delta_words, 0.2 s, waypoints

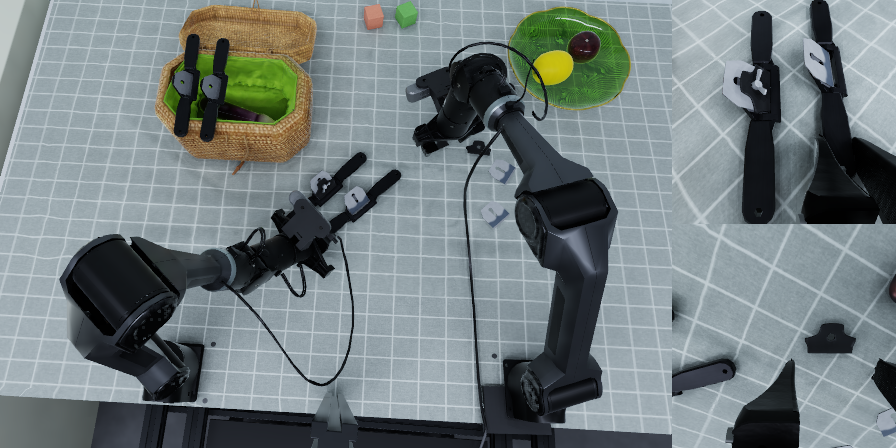R 208 838 428, 0 100 2, 91 -1 41, 68. L -19 864 254, 53 72 46, 66 0 -76, 24. Camera 878, 0 95 30, 100 0 0

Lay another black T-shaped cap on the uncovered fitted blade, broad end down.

R right 0 close 1 L right 0 tipaway 0 close 23
